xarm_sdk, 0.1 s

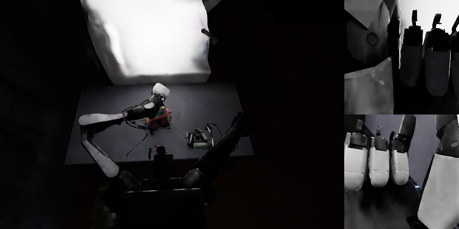R 306 -187 90, 71 33 -63, 42 -91 0, 34, tips 39 104 71, 42 44 77, 24 76 9, 40 74 -4, 55 72 -17. L 468 11 212, 3 -24 -97, 91 -40 13, 0, tips 33 -83 68, 32 -56 70, 19 -71 12, 33 -72 -1, 47 -71 -13. Camera -169 -33 1194, 48 -3 -88, -4 -100 1
right.set_servo_cartesian([305.7, -187.2, 89.8, -179.8, -51.2, 24.4])
right.set_gripper_position(302)
right.move_thumb(38.9, 104.3, 71.0)
right.move_index(41.6, 44.4, 77.2)
right.move_middle(23.8, 75.8, 8.7)
right.move_ring(40.0, 74.4, -4.0)
right.move_little(54.8, 72.5, -16.9)
left.set_servo_cartesian([468.5, 11.5, 212.0, 172.3, 12.0, 64.8])
left.set_gripper_position(0)
left.move_thumb(32.7, -83.1, 68.3)
left.move_index(31.7, -56.2, 69.7)
left.move_middle(18.8, -71.1, 11.6)
left.move_ring(33.1, -72.0, -1.0)
left.move_little(47.2, -71.1, -13.4)

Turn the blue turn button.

right.set_servo_cartesian([305.7, -187.1, 90.0, -179.5, -51.2, 24.2])
right.set_gripper_position(355)
right.move_thumb(38.9, 103.7, 70.9)
right.move_index(41.6, 45.0, 77.1)
right.move_middle(23.8, 75.8, 8.8)
right.move_little(54.9, 72.5, -16.8)
left.set_servo_cartesian([478.8, 25.5, 208.8, 178.8, 18.5, 72.0])
